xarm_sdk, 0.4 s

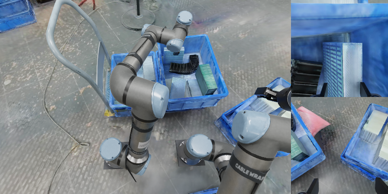R 93 -431 728, 43 -25 -87, -51 -86 0, 88. L 625 -173 467, 28 -2 -96, 96 -5 28, 54. Camera -168 46 1261, 48 -1 -88, -4 -100 -1
right.set_servo_cartesian([93.3, -431.2, 727.6, -179.9, -29.8, -30.6])
right.set_gripper_position(849)
left.set_servo_cartesian([624.8, -172.6, 467.3, 163.9, 0.2, 86.8])
left.set_gripper_position(524)

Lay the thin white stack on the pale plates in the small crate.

right.set_servo_cartesian([93.2, -431.3, 727.4, -179.9, -29.8, -30.6])
right.set_gripper_position(850)
left.set_servo_cartesian([636.8, -171.1, 467.2, 164.0, 0.2, 86.9])
